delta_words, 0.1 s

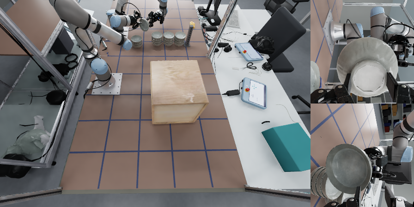R -122 680 1231, 55 37 75, 22 -93 30, 39. L -71 762 1330, -59 -3 -81, 3 -100 2, 56. Camera 997, 1 88 48, 100 -2 0

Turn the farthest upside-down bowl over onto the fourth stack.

R up 1 tipaway 0 open 1 L right 9 up 6 near 23 tipnear 3 tipleft 2 close 40
